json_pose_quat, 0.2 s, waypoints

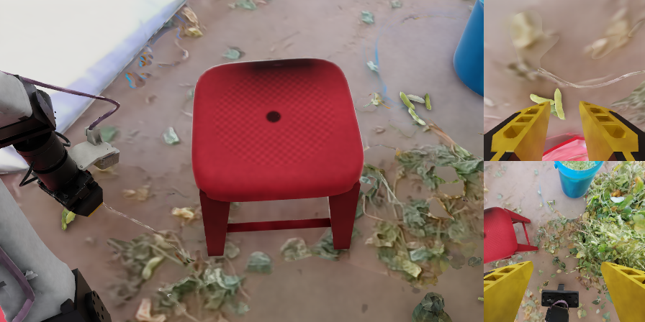R 274 -279 416, 48 1 -88, 0 -100 -1, 94. L 230 417 34, -3 -2 -100, -36 -93 3, 40. Camera -24 7 687, 51 19 -84, 25 -97 -6
{"right": {"position": [0.274, -0.279, 0.416], "rotation": [0.006, -0.969, 0.002, -0.247], "gripper": 0.094}, "left": {"position": [0.230, 0.417, 0.034], "rotation": [0.011, 0.983, -0.184, -0.015], "gripper": 0.040}}

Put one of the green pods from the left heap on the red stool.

{"left": {"position": [0.239, 0.422, 0.037], "rotation": [-0.002, 0.983, -0.184, -0.002]}}
